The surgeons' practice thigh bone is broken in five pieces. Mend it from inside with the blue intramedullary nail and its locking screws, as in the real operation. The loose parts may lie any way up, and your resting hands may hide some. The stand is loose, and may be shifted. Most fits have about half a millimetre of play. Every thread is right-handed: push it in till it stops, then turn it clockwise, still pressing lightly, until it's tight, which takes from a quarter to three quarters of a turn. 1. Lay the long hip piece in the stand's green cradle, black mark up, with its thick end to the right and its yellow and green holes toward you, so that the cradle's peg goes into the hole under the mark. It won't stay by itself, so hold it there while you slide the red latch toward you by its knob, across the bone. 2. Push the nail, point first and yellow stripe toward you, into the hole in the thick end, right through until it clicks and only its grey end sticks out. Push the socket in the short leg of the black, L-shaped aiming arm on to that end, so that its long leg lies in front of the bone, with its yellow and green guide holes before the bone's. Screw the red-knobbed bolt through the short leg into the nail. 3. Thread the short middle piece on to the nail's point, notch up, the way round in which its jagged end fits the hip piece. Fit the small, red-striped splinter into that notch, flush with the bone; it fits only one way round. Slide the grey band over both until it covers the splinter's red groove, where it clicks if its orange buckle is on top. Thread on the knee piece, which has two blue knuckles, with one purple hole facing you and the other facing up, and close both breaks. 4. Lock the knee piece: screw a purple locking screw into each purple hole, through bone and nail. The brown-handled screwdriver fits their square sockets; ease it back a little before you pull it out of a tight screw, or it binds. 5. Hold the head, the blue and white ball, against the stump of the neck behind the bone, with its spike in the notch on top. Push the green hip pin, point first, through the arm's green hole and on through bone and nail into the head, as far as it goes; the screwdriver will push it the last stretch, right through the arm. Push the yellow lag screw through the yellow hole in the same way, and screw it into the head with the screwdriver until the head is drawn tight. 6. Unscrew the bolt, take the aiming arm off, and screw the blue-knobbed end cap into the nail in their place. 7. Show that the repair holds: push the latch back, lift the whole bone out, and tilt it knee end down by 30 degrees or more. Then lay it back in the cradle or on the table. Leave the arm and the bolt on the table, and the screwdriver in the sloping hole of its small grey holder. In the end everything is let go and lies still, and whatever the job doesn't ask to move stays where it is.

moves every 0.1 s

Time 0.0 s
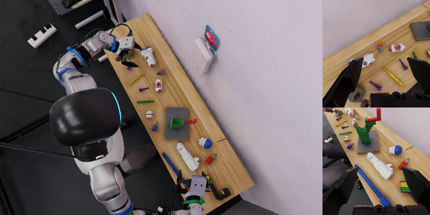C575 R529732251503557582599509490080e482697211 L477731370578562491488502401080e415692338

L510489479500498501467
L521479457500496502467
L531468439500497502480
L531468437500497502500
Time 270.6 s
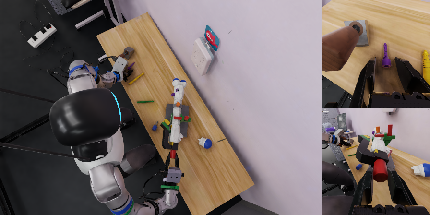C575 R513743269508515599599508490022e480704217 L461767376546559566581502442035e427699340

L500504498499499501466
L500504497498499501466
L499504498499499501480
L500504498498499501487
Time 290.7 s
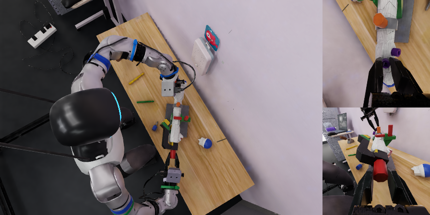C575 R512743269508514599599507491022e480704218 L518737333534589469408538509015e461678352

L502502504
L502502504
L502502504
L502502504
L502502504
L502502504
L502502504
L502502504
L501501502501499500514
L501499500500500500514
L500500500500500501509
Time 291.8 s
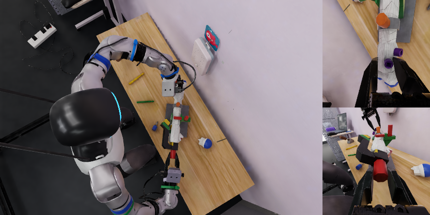C575 R513743269508514599599507491022e480704218 L518737333533589469408538509027e461678352

L499501501
L503497502
L504497503
L504497503
L504497503
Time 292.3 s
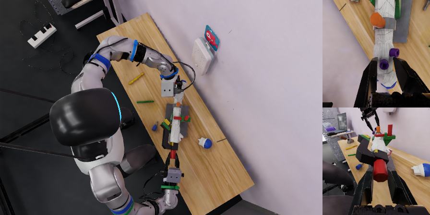C575 R513743269508515599599507491022e480704218 L517738333532590469407536509028e462678351

L504497501
L503497502
L503497502
L502498502
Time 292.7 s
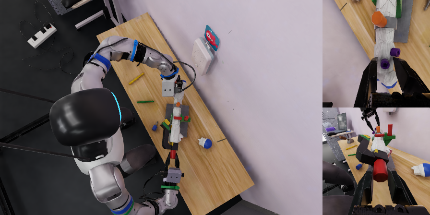C575 R513743269508515599599507491022e480704218 L517738333533590470407537509028e462678351

L501498502
hold
hold
hold
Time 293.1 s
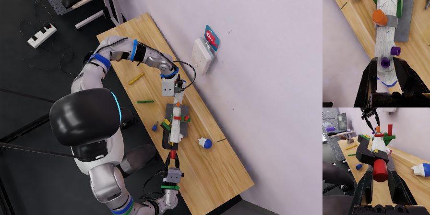C575 R513743269508515599599507491022e480704218 L518737333533590470407537508028e461678352

hold
L499492500494485500500
L496484501489469500500
L484489502484458497500
L474498501482457494500
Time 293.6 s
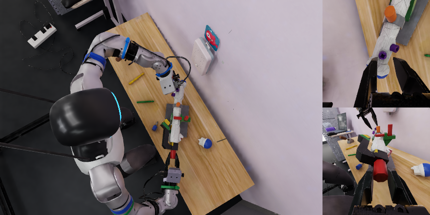C575 R513743269508515599599507491022e480704218 L513735336545586474412538471028e453677354

L462509505483457490500
L459513503484459486500
L455517507486458484500
L458515505485459482500e452511488
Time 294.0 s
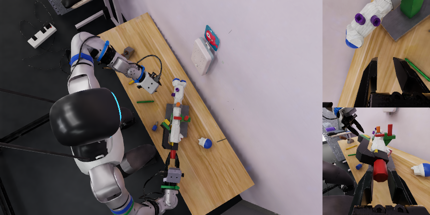C575 R513743269508515599599507491022e480704218 L495743339565575490445538426028e434678354

L458514506485458481500e454516483
L458514511487457481500
L455516514488457482500
L449520514487458484500
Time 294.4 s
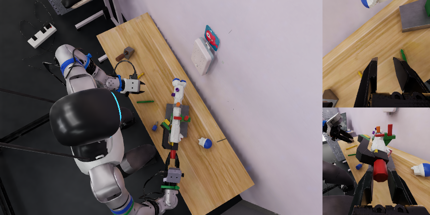C575 R513743269508515599599507491022e480704218 L479750342578560518499529404028e419685345

L446522512487458485500
L444524510487459485500
L441526508486459486500
L438526510486459487500
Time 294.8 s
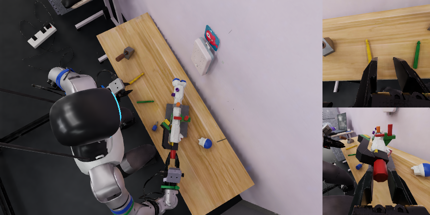C575 R513743269508515599599507491022e480704218 L463758346572550548551508414028e411695330

L455516507491474493500
L472508503497488499500
L486503496498498502500
L489504492498500503500
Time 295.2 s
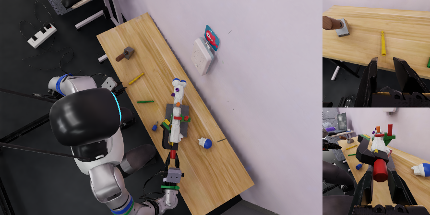C575 R513743269508515599599507491022e480704218 L456760349566547558565502424028e411699324

L491505491497500503500
L491505490497500502500
L494504491497500502500
L495503494
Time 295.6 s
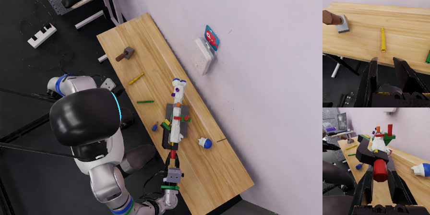C575 R513743269508515599599507491022e480704218 L454761347565549557565502424028e410698323

L498502497
hold
hold
hold
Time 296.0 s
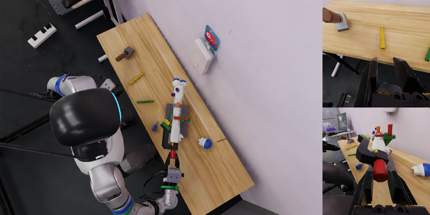C575 R513743269508515599599507491022e480704218 L454761347565550557565502424028e410698324

hold
L507505507500501500500
L515511513
L517513516
L513512514501500500500
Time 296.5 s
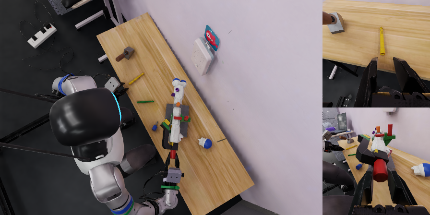C575 R513743269508515599599507491022e480704218 L459764350566550556564501423028e414701324

L509510511
L508508511
L508507510
L508507510
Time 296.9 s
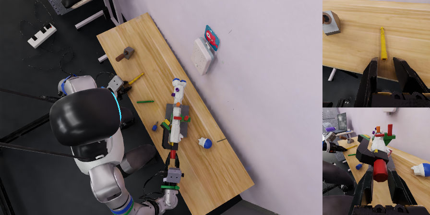C575 R513743269508515599599507491022e480704218 L462767353566550556564502423028e417704324

L505504506
L502502504
L500502502500500501472
L500502502500500501472
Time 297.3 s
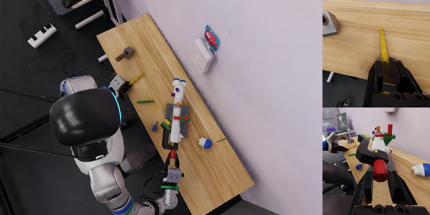C575 R513743269508515599599507491022e480704218 L463767354567549556563501423013e419704324

L500501502500500501486
L500501502500499501490
L500501502500499501490
L499501501500499501490
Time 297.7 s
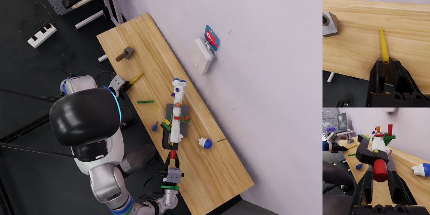C575 R513743269508515599599507491022e480704218 L463767354566549556564502423012e419704325

L500501500
hold
hold
hold
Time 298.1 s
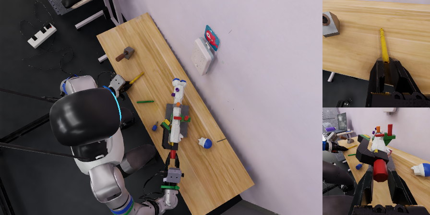C575 R513743269508515599599507491022e480704218 L463767355566549557564502423012e418704325

hold
L501488499500502500490
L502475499500503500490
L513464483500520501490
L529460464498536501490
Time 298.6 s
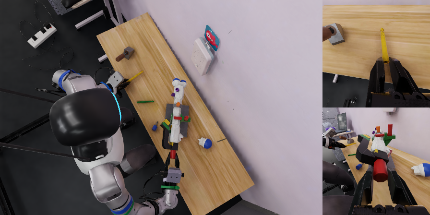C575 R513743269508515599599507491022e480704218 L463760354569553549554506416011e414696332

L533460457499546504490
L531462453498547505490
L530464451497548505490
L529463451496548505490
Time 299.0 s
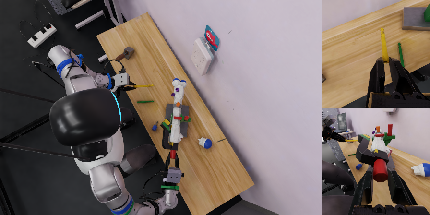C575 R513743269508515599599507491022e480704218 L472748342579561505500509400011e417680346

L528464450496547506490
L525463452497547506490
L524463452497547507490
L524463452497547507490
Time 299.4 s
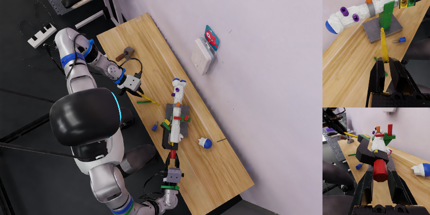C575 R513743269508515599599507491022e480704218 L481736327563568462444506417011e426669353

L520476463497531505490e514503505
L514490474497515503490
L510497484498505500490
L512495491499503497490
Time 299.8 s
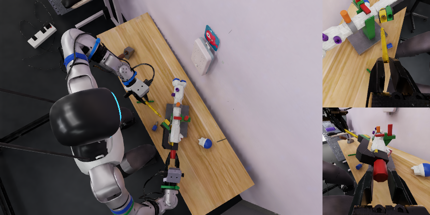C575 R513743269508515599599507491022e480704218 L485734319550571450430499429011e430672354

L509494494499503496490
L508492495499503496490
L507493497499502496490
L507493497499502496490
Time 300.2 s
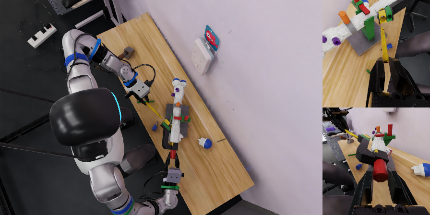C575 R513743269508515599599507491022e480704218 L486734319549571450429499429011e430673354

L507492497499502496490
L507492497499502496490
L507493497499501496490
L505495497499501497490
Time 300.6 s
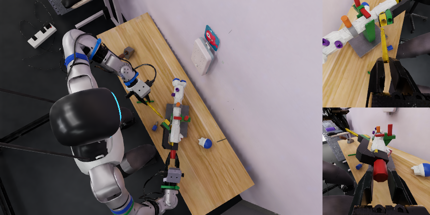C575 R513743269508515599599507491022e480704218 L487733318551569449429500430011e431673354

L503497498
L501498499
hold
hold
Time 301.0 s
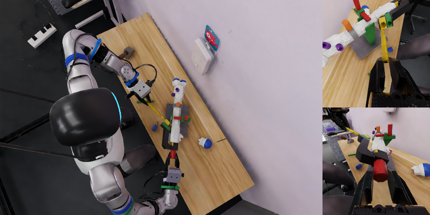C575 R513743269508515599599507491022e480704218 L487732318551568448428501431011e431673354

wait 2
L500500499501500501490
L501499497502500502490
L501498497503499503490
L501499497503499504490
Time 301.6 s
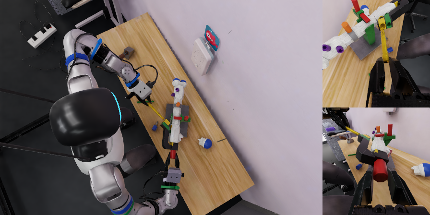C575 R513743269508515599599507491022e480704218 L488731317550570449427502431011e432673354

L501498496503499504490
L502498496503499504490
L501499495502499504490
L501499496502499504490
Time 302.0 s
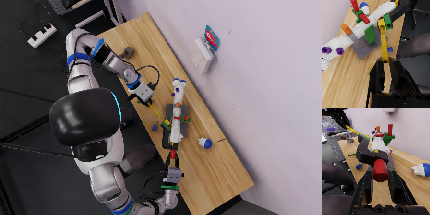C575 R513743269508515599599507491022e480704218 L489730316548574453428503431011e433673355

L500500497501499503490
hold
L501501498
L503501497
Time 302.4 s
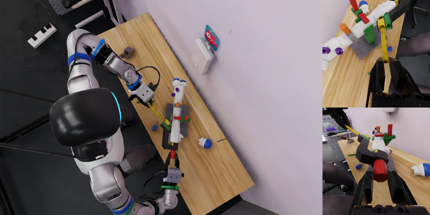C575 R513743269508515599599507491022e480704218 L489730315547575453428502431011e434674355

L504502496
L503503496
L502504496
L503504496
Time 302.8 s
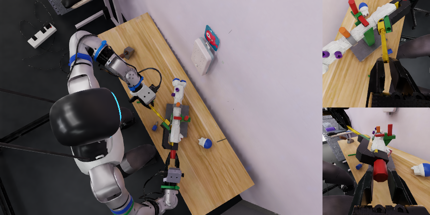C575 R513743269508515599599507491022e480704218 L491731313547575453428502431011e436676355

L504504495
L505504494
L503503496
L501502498
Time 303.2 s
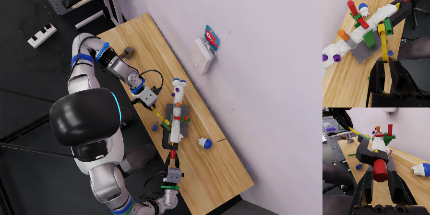C575 R513743269508515599599507491022e480704218 L492732312547575453428502431011e437678354

hold
hold
L502501497499500500490
L505500494
L507501493
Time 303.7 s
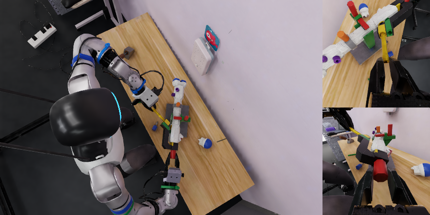C575 R513743269508515599599507491022e480704218 L493732311547575454428502431011e438680354

L508502492
L508503491
L508503491
L505502494
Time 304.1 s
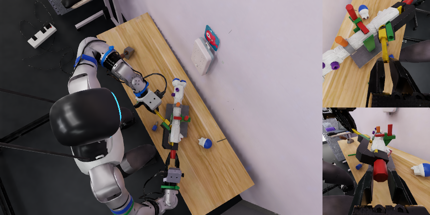C575 R513743269508515599599507491022e480704218 L496733309547575454428502431011e441683353

L502500496
L501499498
L501499498
L501499498
L501499498
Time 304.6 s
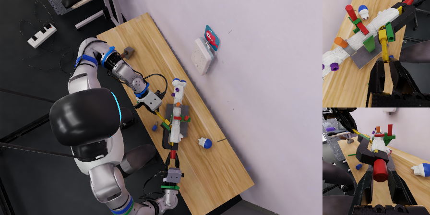C575 R513743269508515599599507491022e480704218 L496733308547575454428502431011e442683353

L501499498
hold
hold
L503500496
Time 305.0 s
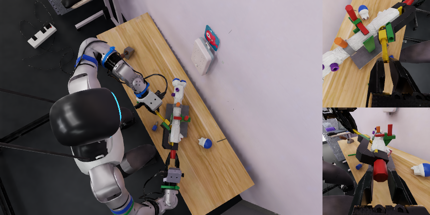C575 R513743269508515599599507491022e480704218 L496733308547575454428502431011e442684353

L507501493
L509502491
L509503491
L509503491
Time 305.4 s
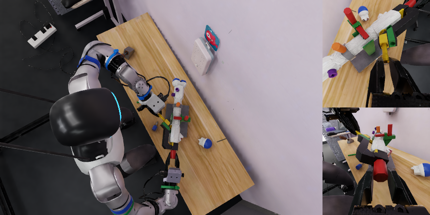C575 R513743269508515599599507491022e480704218 L499735306547575454428502430011e445686352

L509502490
L508503491
L509503490
L506501493
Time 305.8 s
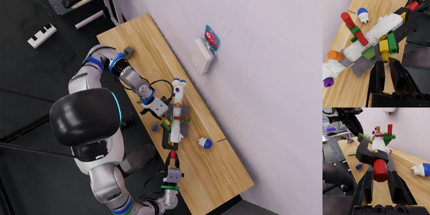C575 R513743269508515599599508491022e480704218 L502736303547576454429502430011e448689350

L503500496
L501498497
L501498498
L501498498
L501498498
L501498498
L500499497
L500499498
L500499498
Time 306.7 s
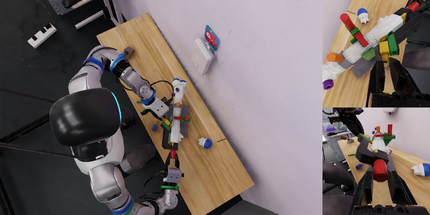C575 R513743269508515599599508491022e480704218 L502736303547576454428502430011e449690350

L500499498
L500499498
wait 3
L500499499500500500514
L500499499500500500509
L500500501500500500505
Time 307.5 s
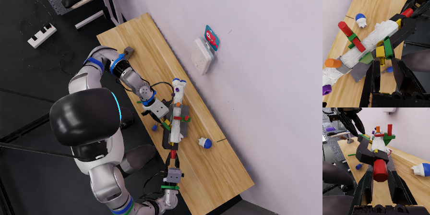C575 R513743269508515599599507490022e480704218 L502735300547573451427501432020e449690350

L500504507503498501500
L500504507503498501500
L500504506502498501500
L499503505
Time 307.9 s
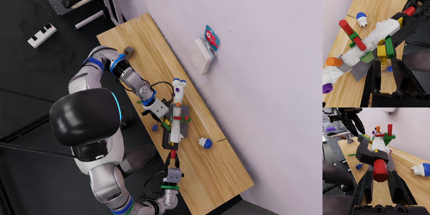C575 R513743269508515599599508491022e480704218 L502735301547574452427502431019e449690350

L499502504
L499501502
hold
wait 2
L487500511500498500509
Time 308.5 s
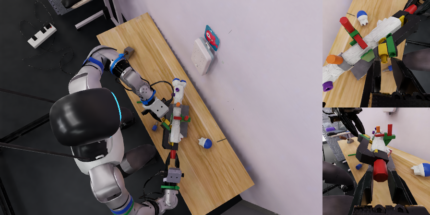C575 R513743269508515599599508491022e480704218 L501736303547575453428502430021e447689350

L475499523500495499509
L462510529498484494505
L461518524495476487500
L461525525495471483500
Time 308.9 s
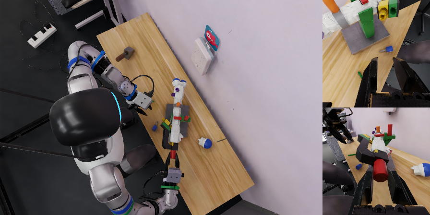C575 R513743269508515599599508491022e480704218 L485743313558573464447500415027e429685350

L465526530497469481500
L461529531497469482500
L457531530496469483500
L452533530497470485500
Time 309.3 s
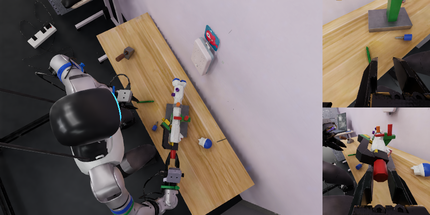C575 R513743269508515599599508491022e480704218 L473754324582556491487503401027e414690339

L447535531497470487500
L461523518498482492500
L474511509500492498500
L488501502
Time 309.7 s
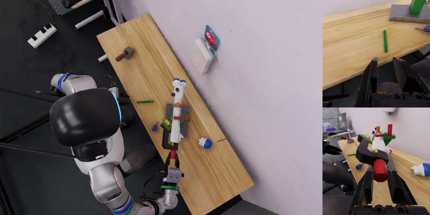C575 R513743269508515599599508491022e480704218 L463761331588547508508502400027e413699327

L493502495
L494502493
L494503493498501502500
L494503494498501502500
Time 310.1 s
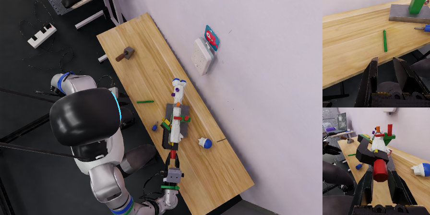C575 R513743269508515599599508491022e480704218 L462761331588547508508502400027e413699327

L495502495
L497501498
hold
hold
